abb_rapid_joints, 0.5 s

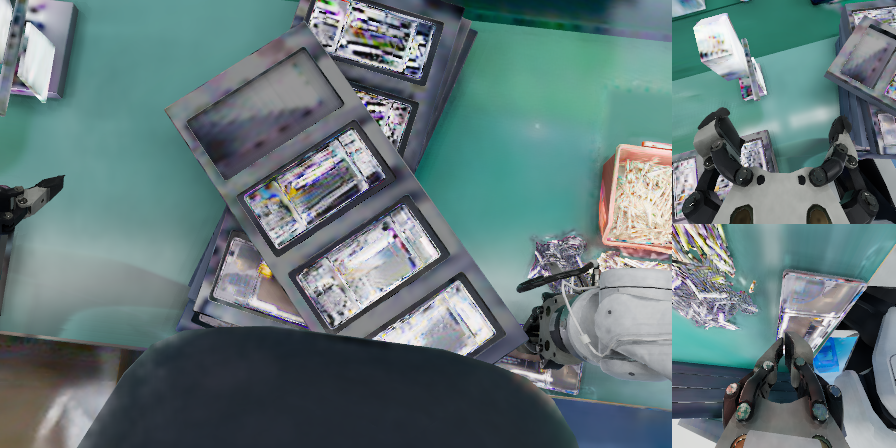R joints 15 -33 -59 -114 135 16 -28, 250 -247 27, -1 18 -98, -100 -6 0, 1. L joints 109 -80 -123 -133 53 -30 -62, 356 356 236, 78 -19 -60, -26 -97 -2, 120. Camera 180 -10 1056, 17 2 -99, 11 -99 0
T_ROB_R: MoveAbsJ [14.6,-32.9,-59.4,-113.6,134.7,15.6,-27.7], vmax, fine, tool0;
T_ROB_R: g_MoveTo 0.8;
T_ROB_L: MoveAbsJ [108.6,-79.5,-122.5,-132.6,52.5,-29.7,-61.6], vmax, fine, tool0;
T_ROB_L: g_MoveTo 120.2;

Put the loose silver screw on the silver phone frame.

T_ROB_R: MoveAbsJ [12.6,-31.0,-59.0,-114.6,131.5,15.4,-26.9], vmax, fine, tool0;
T_ROB_R: g_MoveTo 0.0;
